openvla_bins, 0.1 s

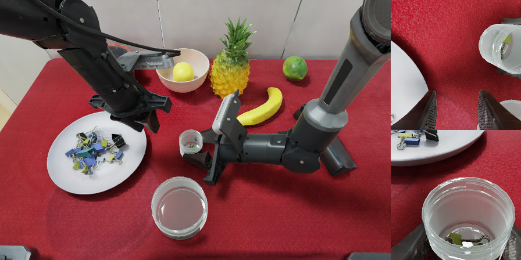R -4 39 507, -84 1 55, 35 -75 56, 51. L -96 -9 447, 29 53 80, 92 8 -39, 30. Camera 458, -1 -59 -81

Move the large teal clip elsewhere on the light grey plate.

128 128 128 128 128 128 120 117 129 127 128 124 126 76
